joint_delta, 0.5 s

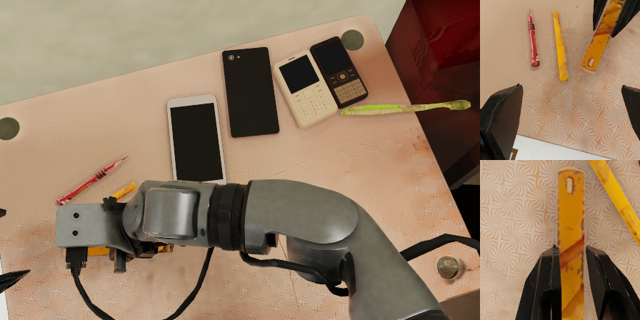R joints -78 -3 71 30 52 53 15, 259 119 31, 6 45 -89, 99 -16 -2, 21. L joints -45 64 -56 61 -53 -32 -82, 280 240 71, 22 -78 -59, -96 -28 2, 79. Camera 98 -10 735, 32 -7 -94, -22 -98 0

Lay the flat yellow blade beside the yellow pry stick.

R502543520588470447527490 L500500500500500500500501
